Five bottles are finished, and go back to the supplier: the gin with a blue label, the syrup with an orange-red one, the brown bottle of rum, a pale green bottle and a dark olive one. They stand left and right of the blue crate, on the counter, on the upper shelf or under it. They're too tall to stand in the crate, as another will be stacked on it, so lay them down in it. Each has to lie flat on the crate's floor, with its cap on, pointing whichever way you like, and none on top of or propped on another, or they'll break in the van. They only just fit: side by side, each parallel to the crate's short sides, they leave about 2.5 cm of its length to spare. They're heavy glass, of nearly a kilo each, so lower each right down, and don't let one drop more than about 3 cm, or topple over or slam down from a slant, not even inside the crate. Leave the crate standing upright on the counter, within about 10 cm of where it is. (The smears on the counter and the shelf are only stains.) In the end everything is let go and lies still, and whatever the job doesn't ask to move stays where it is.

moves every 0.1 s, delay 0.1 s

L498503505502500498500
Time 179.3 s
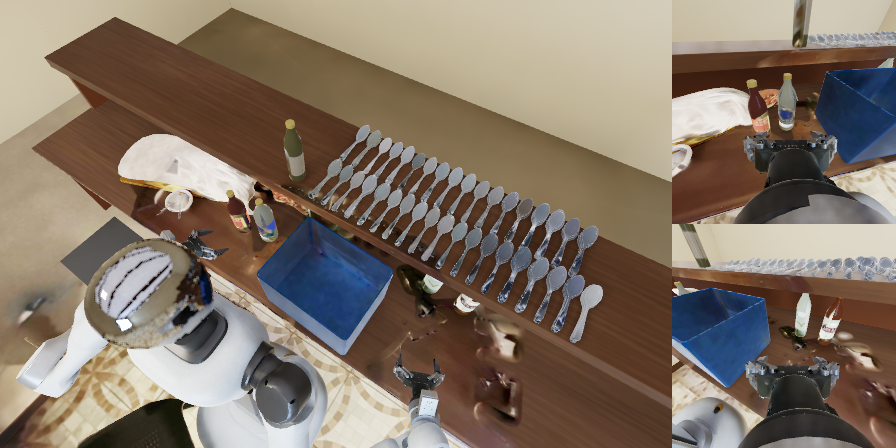C560 R571795303511559580599500486103e483762202 L398794404559558556570497429102e324744277

L496507509503500497500
L489518519506499494500e499505507
L485524528509498491500e501513511
L478535536510497489500
L477538541512498487500
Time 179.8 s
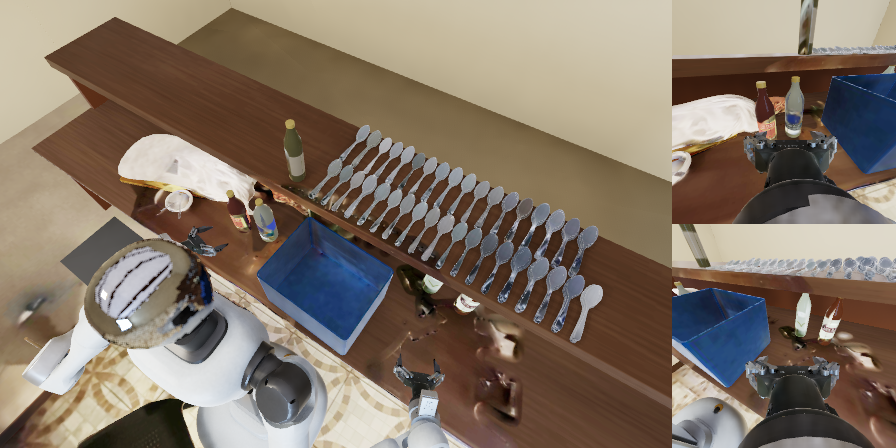C560 R571795303511559580599500486103e483762202 L395800413565543563570499429102e325748280

L476538538511498488500
L477535534509497490500
L484526524506498493500
L489519515503499496500
L494509507
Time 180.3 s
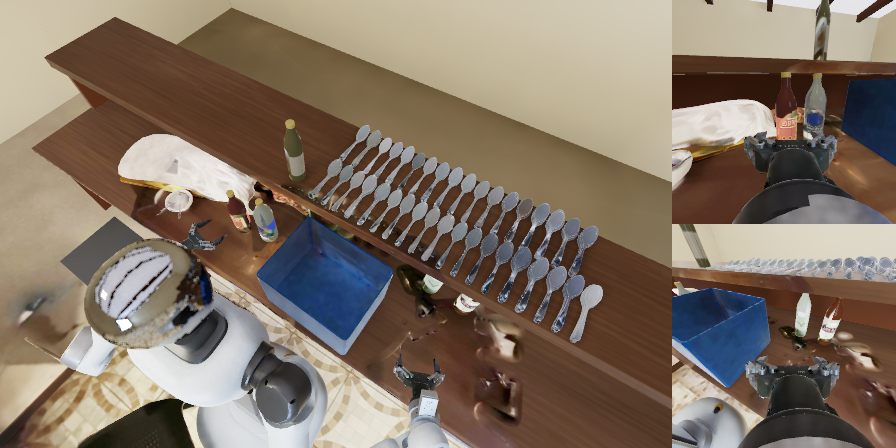C560 R571795303511559580599500486103e483762202 L386813429569518570572499430102e331764292

L497503502
hold
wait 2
L503500503
L507501506
L515504514
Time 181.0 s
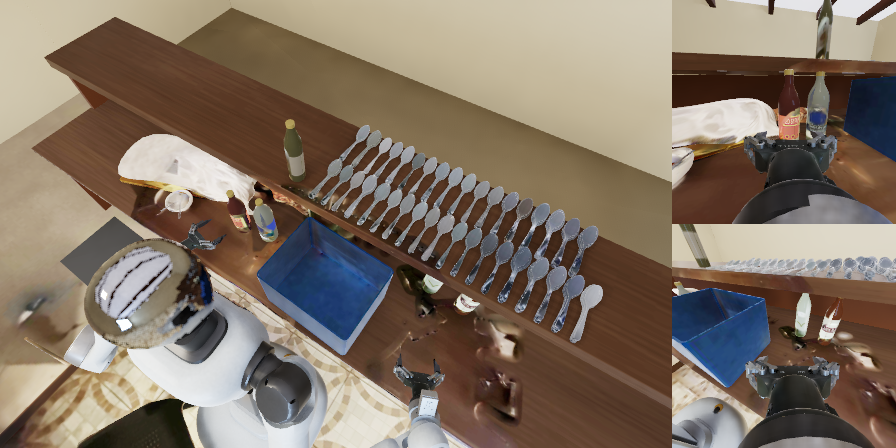C560 R571795303511559580599500486103e483762202 L386815431569517571572499430102e332766295

L520505519
L527505525
L531507529
L530506527500500500489
L524506522500500500489
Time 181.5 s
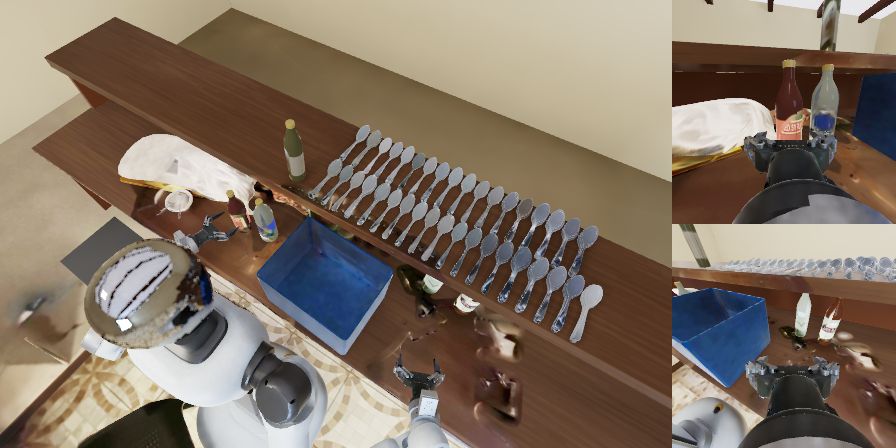C560 R571795303511559580599500486103e483762202 L398817443569517571572499430101e336772304

L516505515500500500492
L510504510
L504503504499500500460
L501502501499500500460
L500501501500500500460
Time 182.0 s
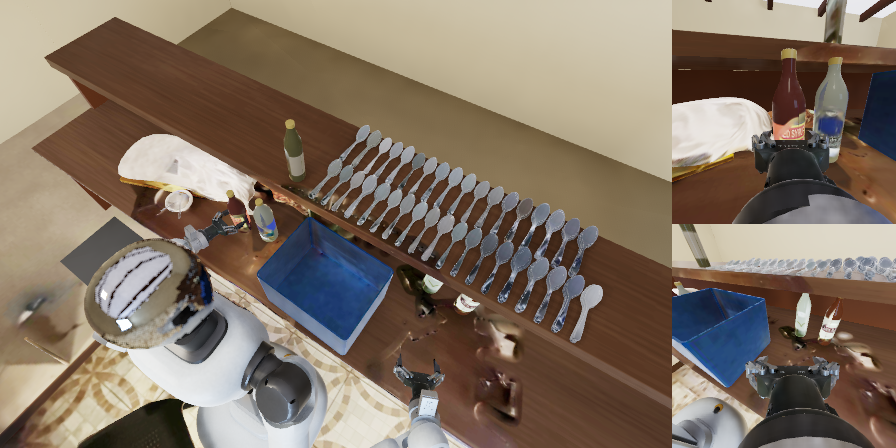C560 R571795303511559580599500486103e483762202 L405819449569517571572499430076e339776310

L500500501500500500460
L500500500500500500460
L500500500500500500460
hold
L500500500
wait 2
L500494500
L500487500501500501490
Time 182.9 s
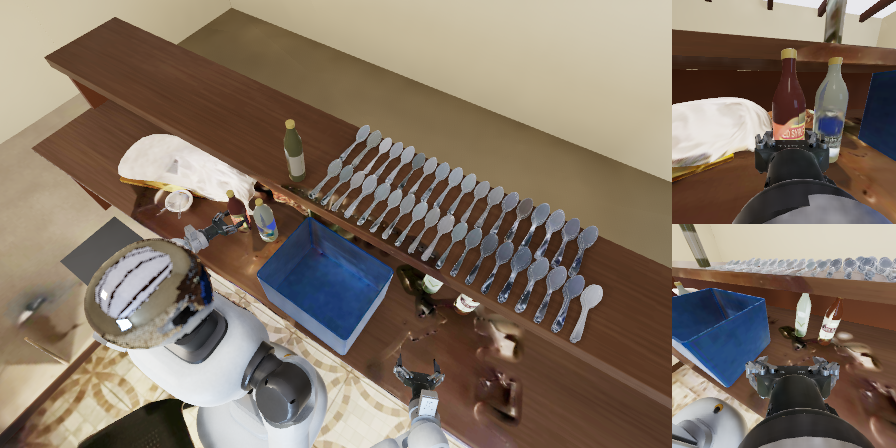C560 R571795303511559580599500486103e483762202 L405819449569517571572498430071e338775310

L502470496504503504490
L506452495508507506490
L512433494513511509490
L516427490516514513490
Re502494495 L519428485517516514490
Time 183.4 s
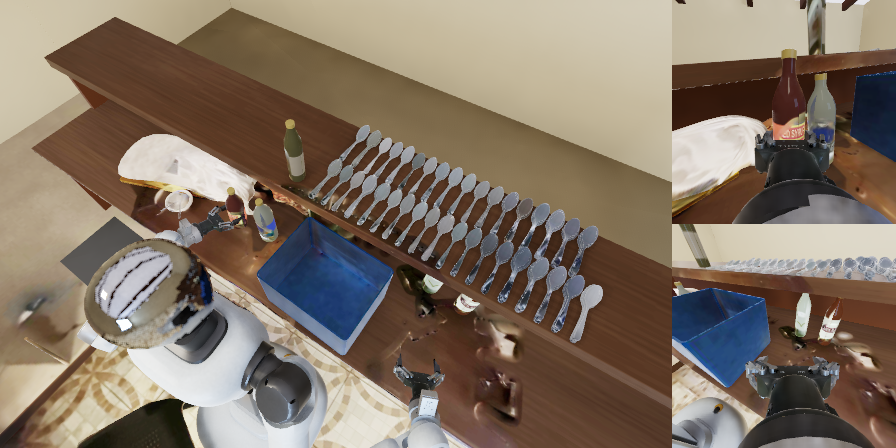C560 R571795303511559580599500486103e483762202 L406804445573522564563514424071e330769310

Re502493494 L521429484517517514490
L523434483517517515490
L524436482517517515490
L527441479516517514490
L527445478516517515490
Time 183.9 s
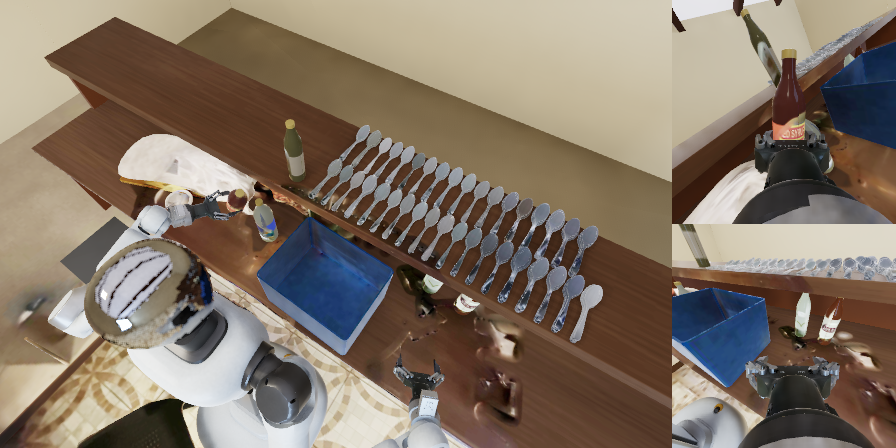C560 R571795303511559580599500486103e484761201 L415776436582532548529548417071e316755318

L529452476515517515490
L530456475515517514490
Re502493494 L531463472515518514490
Re502492494 L532467472515519515490
L535474472514519514490
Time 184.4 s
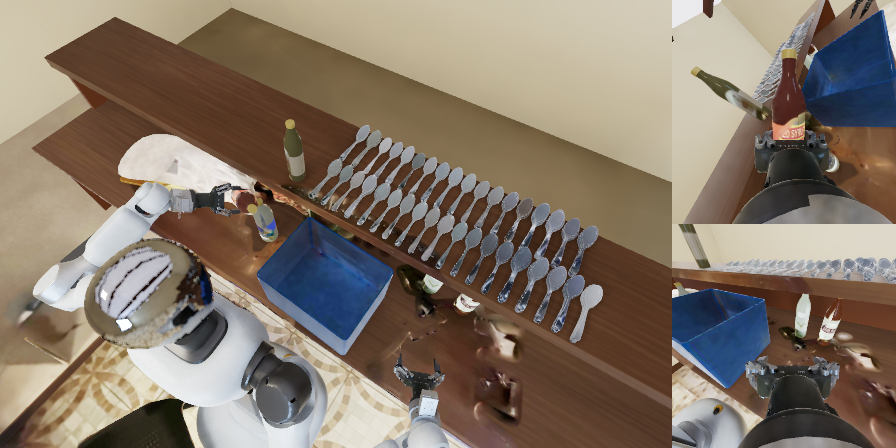C560 R571794303512558580599499486103e484759200 L429758424582548530486569429071e309741334

L536478472514519513490
L538488470513520513490
L540492470513520512490
R502502506501501500500 L542497469513521511490
R504503511502502499500 L543501469512522511490
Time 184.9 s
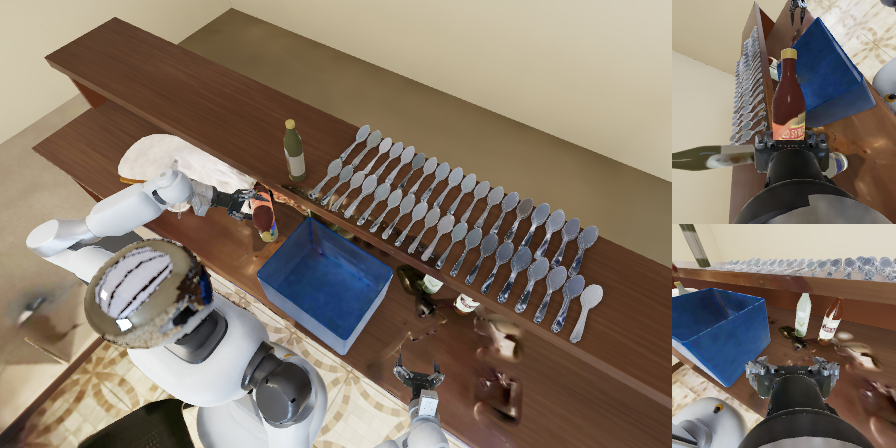C560 R571795304512559580599499486103e484760200 L448753409575564514446573457071e311717361

R508508524505505498500e499511510 L543505468511521510490
R512512534508507497500e497519517 L544506470511521508490
R513516547511508498500 L547510467511522507490
R519519554512511497500 L550510467511523507490
R519520559513511496500 L553511467510523506490
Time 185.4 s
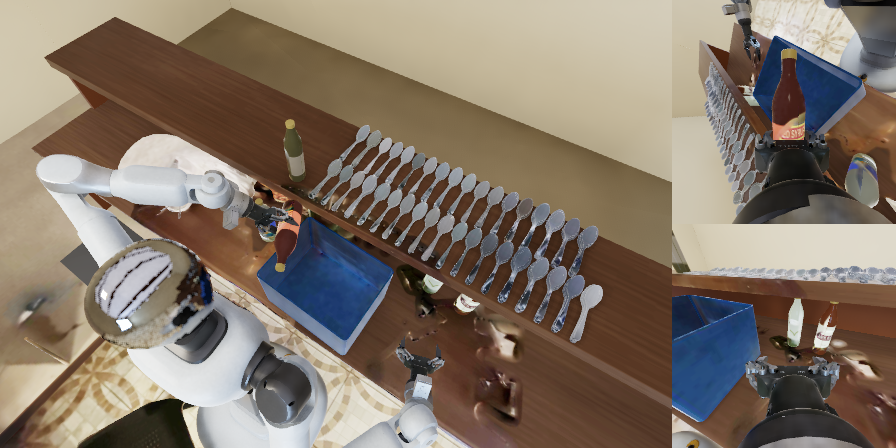C560 R578800320525547585596496474103e483769209 L471759392565576499424565497071e334678387

R518519560513511497500 L556511469510522505490
R519520560513511497500 L556512470509521504490
R519520560513510497500e505523544 L557512471508521503490
R516519550510509499500e511515533 L549510478507517502490
R513518542508507499500 L543506482506513501490
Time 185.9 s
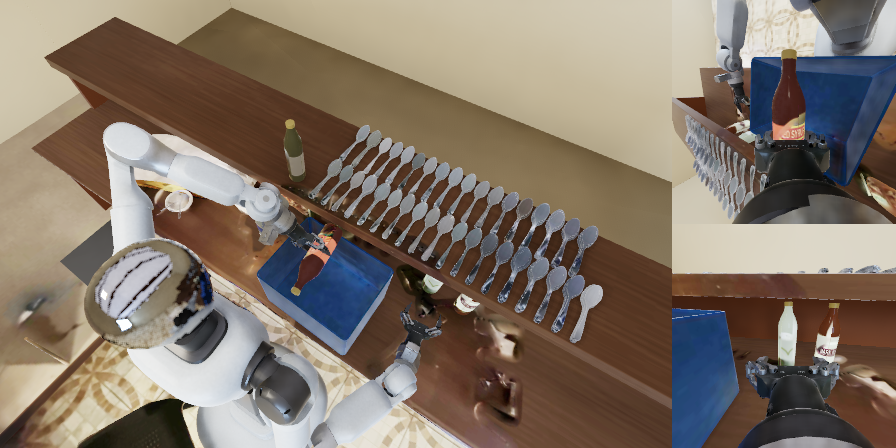C560 R589809350545525586589497454103e482784232 L497769375552584487424553538071e376662399

R508512529506505499500 L530502489504508500490
R505510518503503500500e511502506 L521499493502505500490
R503504507e512498495 L512496499
R500503502 L508494501
L505494501
